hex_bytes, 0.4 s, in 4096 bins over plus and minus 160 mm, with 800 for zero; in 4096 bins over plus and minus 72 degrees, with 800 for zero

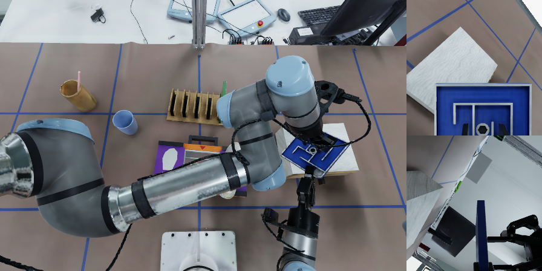R 320 580 108, 31 0 95, -55 -82 17, 13. L 331 558 181, 55 82 -17, 54 -51 -67, 42. Camera 820, 2 94 35, 100 -2 0

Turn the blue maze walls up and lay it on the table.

800800800800800800FFF80080182380080080086D
